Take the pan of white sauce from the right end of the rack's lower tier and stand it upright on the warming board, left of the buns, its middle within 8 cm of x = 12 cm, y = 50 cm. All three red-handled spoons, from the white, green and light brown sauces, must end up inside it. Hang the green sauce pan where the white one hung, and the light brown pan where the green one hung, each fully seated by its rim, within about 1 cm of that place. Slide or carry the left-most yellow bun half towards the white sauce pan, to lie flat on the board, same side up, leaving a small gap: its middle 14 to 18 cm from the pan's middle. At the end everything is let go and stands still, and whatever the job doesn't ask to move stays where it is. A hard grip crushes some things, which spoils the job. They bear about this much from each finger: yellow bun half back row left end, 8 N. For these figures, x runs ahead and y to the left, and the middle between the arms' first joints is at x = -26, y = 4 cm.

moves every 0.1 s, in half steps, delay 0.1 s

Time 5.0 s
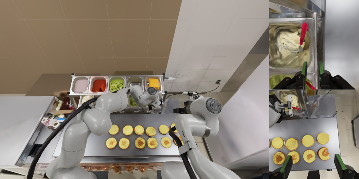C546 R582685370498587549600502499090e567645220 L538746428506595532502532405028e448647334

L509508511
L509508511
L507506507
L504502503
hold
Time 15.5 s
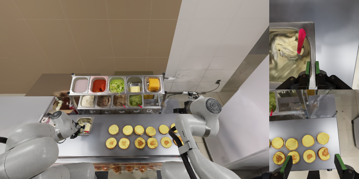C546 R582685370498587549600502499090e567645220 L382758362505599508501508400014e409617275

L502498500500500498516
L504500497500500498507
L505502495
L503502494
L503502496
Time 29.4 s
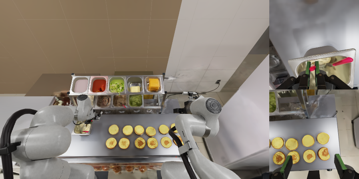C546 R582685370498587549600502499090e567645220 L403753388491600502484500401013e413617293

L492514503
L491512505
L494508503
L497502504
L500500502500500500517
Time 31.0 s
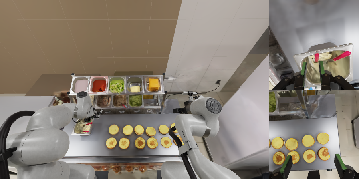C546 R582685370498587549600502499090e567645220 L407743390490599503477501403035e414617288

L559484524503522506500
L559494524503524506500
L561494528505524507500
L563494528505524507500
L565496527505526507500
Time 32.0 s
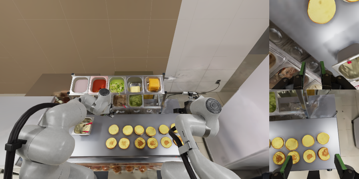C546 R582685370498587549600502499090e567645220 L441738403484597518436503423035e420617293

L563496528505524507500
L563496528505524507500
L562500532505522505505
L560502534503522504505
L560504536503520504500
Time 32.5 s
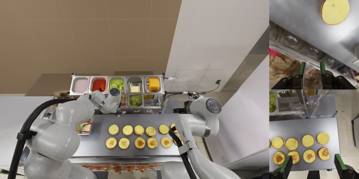C546 R582685370498587549600502499090e567645220 L459737410484595526419502441040e424619300

L560506538503518504500
L556508538503516504500
L548512534503512504500
L535508527503508504500
L525506521502506502500
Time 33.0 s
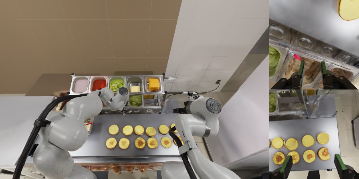C546 R582685370498587549600502499090e567645220 L470738418484594530413501450040e428622308

L522506519502506502500
L522510519
L520510517500504502500
L514506514
L511502511502502500500
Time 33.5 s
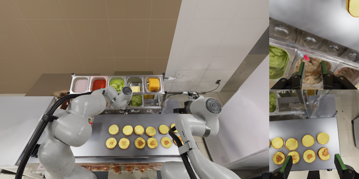C546 R582685370498587549600502499090e567645220 L475740422484594530411500454040e430624312

L513504510502502500500
L515506510502504500500
L515508512
L507506509
L503502504
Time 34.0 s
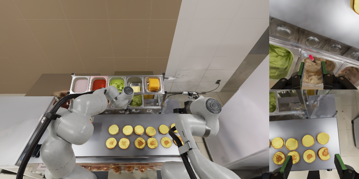C546 R582685370498587549600502499090e567645220 L477740424485594531410500456040e431626315

hold
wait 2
L499522508504498503500
L498542516507496505500
L497554522508498503500
L497548522506498501500
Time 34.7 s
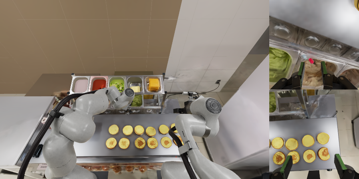C546 R582685370498587549600502499090e567645220 L477748426482592534411500454040e432627318

L494522513502498500460
L501508506502500500460
L504500503500500500464
L500502502500500500474
L498504502500500500484
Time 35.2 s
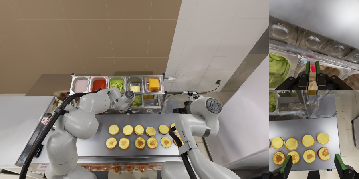C546 R582685370498587549600502499090e567645220 L476750428482592535411500453011e433629321

L500506502500500500489
L508486485500500500489
L516468470500500500489
L530432443
L533414432
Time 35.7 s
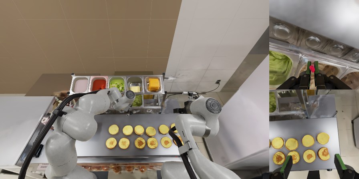C546 R582685370498587549600502499090e567645220 L479744422482592536411500454011e433627316

L524424443
L518446458
L509480481
L503496494
L498504500
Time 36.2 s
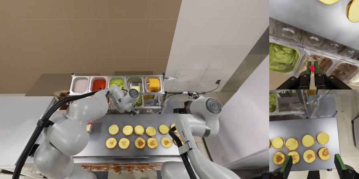C546 R582685370498587549600502499090e567645220 L483731414481592535412500453011e430622305

hold
hold
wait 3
L484498486500494500490
L466494469498490500490
L450486453498486500490
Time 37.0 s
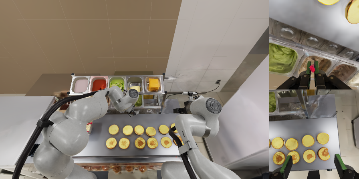C546 R582685370498587549600502499090e567645220 L481732411480592534413500450011e429621303

L446482451498484498490
L444486450498482498490
L444490452496480497490
L443490454496480497490
L441492458497480496490
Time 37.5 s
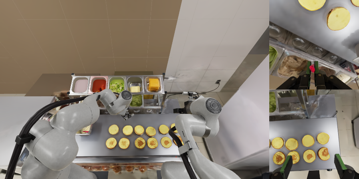C546 R582685370498587549600502499090e567645220 L467728399477593528423500436011e423617290

L438494462497478494490
L436494463495478493490
L438494466495476493490
L438496466495474491490
L435500469495474489490
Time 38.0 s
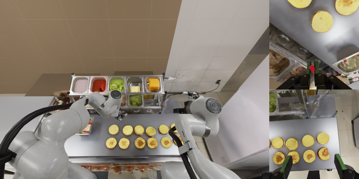C546 R582685370498587549600502499090e567645220 L451727391479596519439502421011e418616280

L435500469493474489490
L435498469493474491490
L437498470493474491490
L435498469493474489490
L435500471493474489490
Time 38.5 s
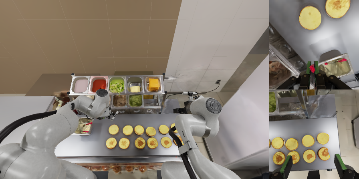C546 R582685370498587549600502499090e567645220 L434727383485598509461502408011e413617272

L435502473495474491490
L437506474495476491490
L441520476495480491490
L442530482495484493490
L451544492499490496490
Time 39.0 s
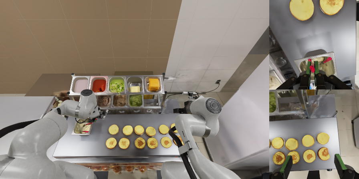C546 R582685370498587549600502499090e567645220 L417731378492600502481500402011e411617269

L458554501
L461562503
L463560505
L467552506
L477534503
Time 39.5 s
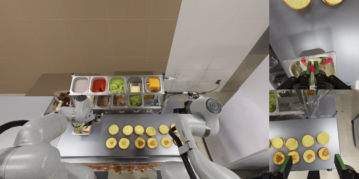C546 R582685370498587549600502499090e567645220 L407745378493600501483500401011e411616276

L484528502
L484524502
L482528502
L486522502
L492514501
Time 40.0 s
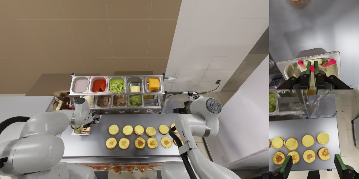C546 R582685370498587549600502499090e567645220 L404752378493600502483500402011e411616283

L490512501
L490514501
L490514501
L492512501
L494506499
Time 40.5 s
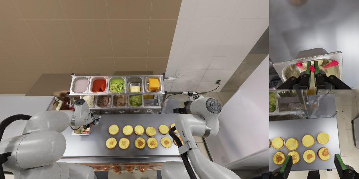C546 R582685370498587549600502499090e567645220 L402755379493600502483500402011e411617286

hold
L500498500500498500519
L500496500500498500519
L500496500500500500519
L500498498498500500509
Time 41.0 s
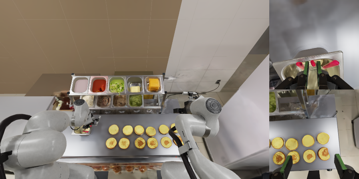C546 R582685370498587549600502499090e567645220 L402755379493600502483500401030e411617286

hold
hold
hold
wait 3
L510476501
L520452505
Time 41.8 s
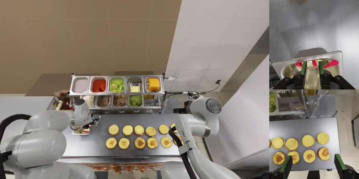C546 R582685370498587549600502499090e567645220 L402754379493600501483500401030e412617285

L544448504500500500507
L558466502500500502507
L570496501500498500512
L570506501500498500507
L566512501500498500505
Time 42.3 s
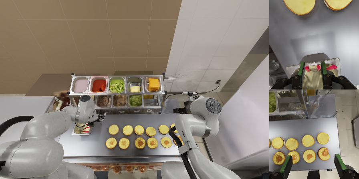C546 R582685370498587549600502499090e567645220 L417746379493600501483500401044e413616281

L568518503
L568522505500496498500
L564530504501494496509
L562534504501492496509
L562536504500492498506
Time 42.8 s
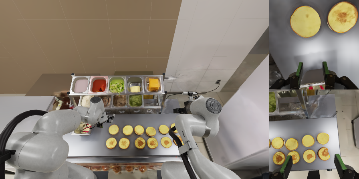C546 R582685370498587549600502499090e567645220 L434752380495600501487500401053e416617287

L564534504500494498505
L564534504501494496505
L564534502501494496500
L564534504501494496505
L562532506500494498505
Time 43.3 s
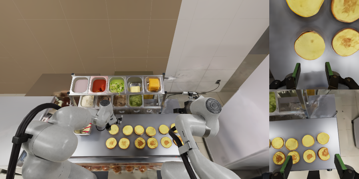C546 R582685370498587549600502499090e567645220 L451761380497600500493500400060e422618297

L554530505500494498500
L536522503
L530518502500496498504
L526514501
L528514504500496498500
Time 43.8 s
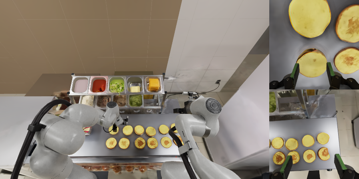C546 R582685370498587549600502499090e567645220 L461766380499600500496500400068e426621304

L522514503
L516510502
L514510502
L514508502500498498500
L514508502
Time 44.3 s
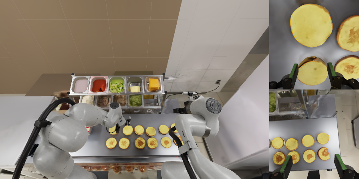C546 R582685370498587549600502499090e567645220 L466769380499600500498500400068e428622307

L514508502
L510506501
L504506503
hold
hold
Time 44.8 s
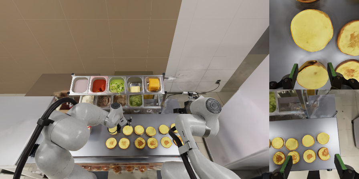C546 R582685370498587549600502499090e567645220 L467770380500600500498500400068e430623309

hold
L499532504
L499562504500498500500
L499562504
L481534506
L459508505
L435504502
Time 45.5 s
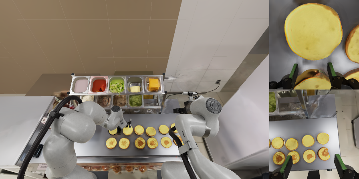C546 R582685370498587549600502499090e567645220 L462781381500600499499499400068e431626316

L430504499
L444496497
L446496497
L450498499
L448500499
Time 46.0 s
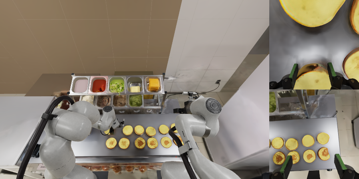C546 R582685370498587549600502499090e567645220 L448781381500600499499499400068e426625315

L468498500
L478496497
L480498499
L472498498
L478498499
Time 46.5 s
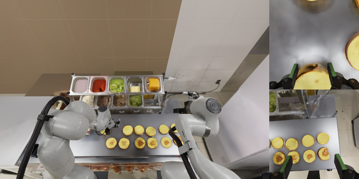C546 R582685370498587549600502499090e567645220 L440781381500600499499499400068e424625315

L486498498
L486498498
L484498498
L484498498
L490498499
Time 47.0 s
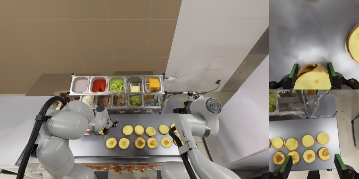C546 R582685370498587549600502499090e567645220 L436781381500600499499499400068e423624315

L496498499
hold
hold
hold
hold
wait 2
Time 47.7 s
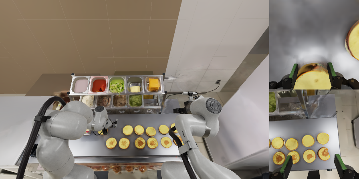C546 R582685370498587549600502499090e567645220 L436780381500600500499500400068e422623312

hold
L514484502
L530468504
L536428515502500500500
L529402524504498501500
L525412538512498502489
L533440545518500500489
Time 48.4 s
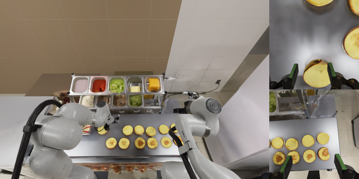C546 R582685370498587549600502499090e567645220 L443762387500600505500505400065e422620304

L539472554524500501481
L535476557526498501489
L533478557528498502480
L537478557528500502489
L537478557528500502479
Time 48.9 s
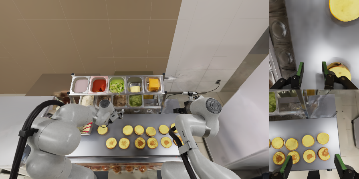C546 R582685370498587549600502499090e567645220 L453754401501596529500529404034e422619301

L535476559528498502489
L535476559528498500479
L534478561528498500489
L534482563526500501478
L534484565524500501488
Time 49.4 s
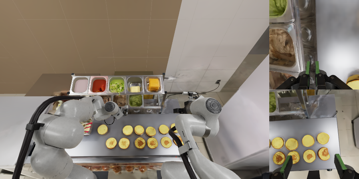C546 R582685370498587549600502499090e567645220 L463747417500585553500553415007e424622309

L532492567520498501488
L527500570518498500500
L525508572514500502500
L525512572512500502500
L517518569508500501500
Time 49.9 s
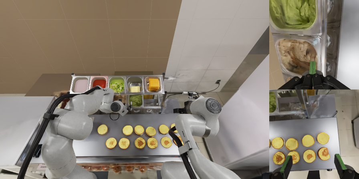C546 R582685370498587549600502499090e567645220 L469747432500578563500563422000e429627318

L512520560506500499500
L506516543
L504512535
L502512531
L502518529
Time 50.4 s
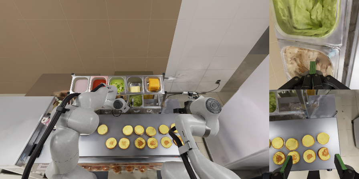C546 R582685370498587549600502499090e567645220 L471750443500576565501565424000e432633327

L501516522
L502508518
L502506516
L502510516
L502512516
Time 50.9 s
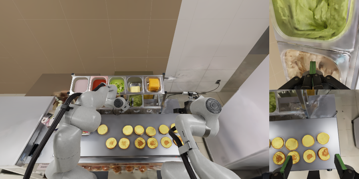C546 R582685370498587549600502499090e567645220 L471753447500576565501565424000e432636330

L502510516
L501506510
L501504506
hold
hold
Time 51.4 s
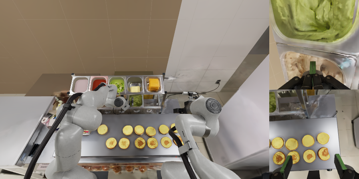C546 R582685370498587549600502499090e567645220 L471754449500576565501565424000e433638332

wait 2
L516502502
L532502500
L548500500
L552500501
L560500502
L575502500
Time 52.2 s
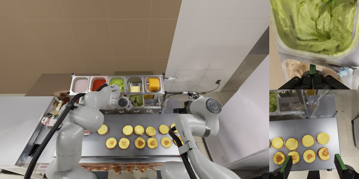C546 R582685370498587549600502499090e567645220 L481754450499576565501565424000e436639333

L583502501
L581502500
L570500501
L570500501
L568500501
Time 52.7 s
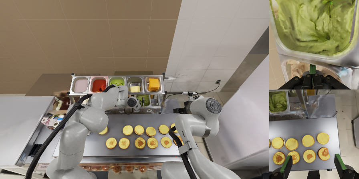C546 R582685370498587549600502499090e567645220 L499754450500576565501565424000e442643334

L566500501
L547502498
L534500500
L530500500
L534500500
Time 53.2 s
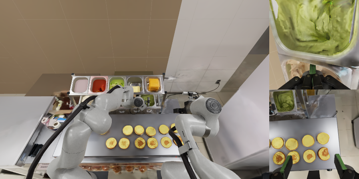C546 R582685370498587549600502499090e567645220 L509754450499576565501565424000e446646335

L534500498
L526500499
L520500501
L522500499
L524500499
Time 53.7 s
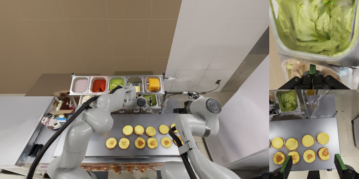C546 R582685370498587549600502499090e567645220 L514754450500576565501565424000e447648336

L524500499
L516500498
L516500498
L510500497
L508500499
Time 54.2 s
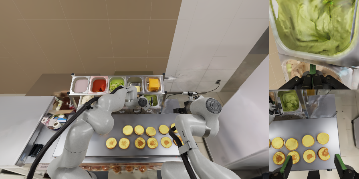C546 R582685370498587549600502499090e567645220 L516754450499576565501565424000e448648336

L508500499
L508500499
L508500499
L508500499
L506500499
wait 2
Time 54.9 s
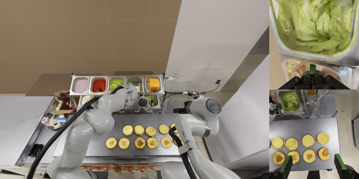C546 R582685370498587549600502499090e567645220 L517754450500576565501565424000e448647334

hold
L489488489
L479476477
L474442448
L473420432
L475416416497498504523
L469426413494498503523
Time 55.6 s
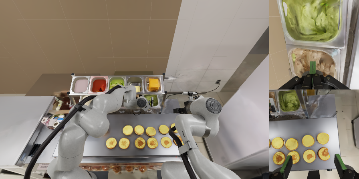C546 R582685370498587549600502499090e567645220 L514740437501576565501565424004e443636324

L467434415490498503540
L465432415490498503537
L465432413490498503540
L469432411490500503540
L469446431492500503540
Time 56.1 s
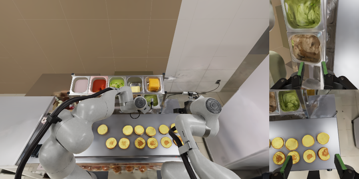C546 R582685370498587549600502499090e567645220 L509720413501582558500558418056e433622305

L474462448494498501540
L483488476496498501531
L487498492498500502521
L490502503500500502511
L492502501
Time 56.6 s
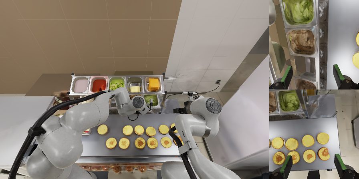C546 R582685370498587549600502499090e567645220 L507717408501583556501556417091e429619296

L492502501
L492502501
L492500501
L494500499
hold
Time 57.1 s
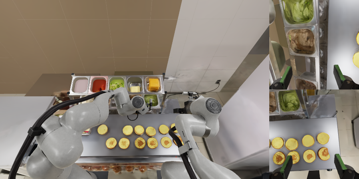C546 R582685370498587549600502499090e567645220 L506717408500583556500556417090e429619296

hold
hold
hold
hold
hold
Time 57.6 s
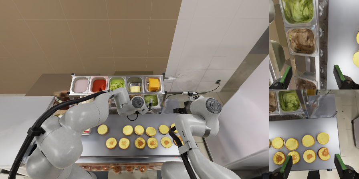C546 R582685370498587549600502499090e567645220 L506717408500583556500556417090e429619296

hold
hold
hold
hold
hold
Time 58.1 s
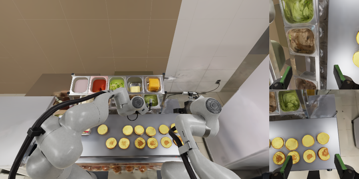C546 R582685370498587549600502499090e567645220 L506717408500583556500556417090e429619296

hold
hold
hold
hold
